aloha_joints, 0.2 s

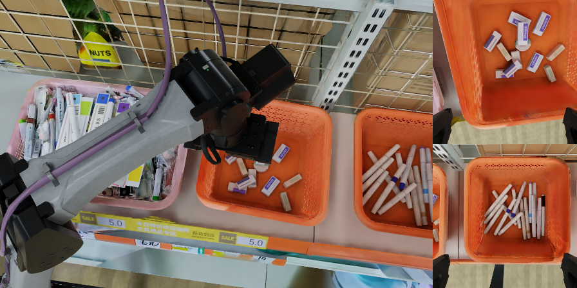R joints -13 74 90 -79 -7 -12, 272 -353 298, 46 1 -89, 1 -100 -1, 90. L joints -47 120 121 -81 0 -41, 298 -14 191, 12 -14 -98, -11 -99 12, 89. Camera 53 -14 803, 37 5 -93, 13 -99 0
[-0.825, 2.092, 2.120, -1.413, 0.003, -0.718, 0.99, -0.227, 1.295, 1.574, -1.387, -0.116, -0.211, 1.00]

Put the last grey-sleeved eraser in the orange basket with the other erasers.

[-0.828, 2.072, 2.098, -1.429, 0.003, -0.721, 1.00, -0.227, 1.295, 1.574, -1.387, -0.116, -0.211, 1.00]
